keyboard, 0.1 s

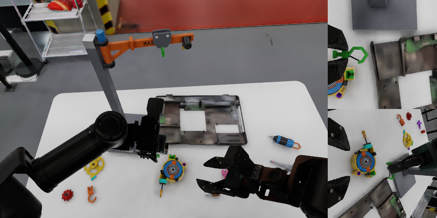R 85 720 241, -64 67 37, 51 1 86, 51. L -60 760 337, 5 97 26, 99 0 -16, 15. Camera 845, -4 82 56, 100 5 0

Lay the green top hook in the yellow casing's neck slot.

R> x1 L> d14 f1 w1 q1 l1 x15
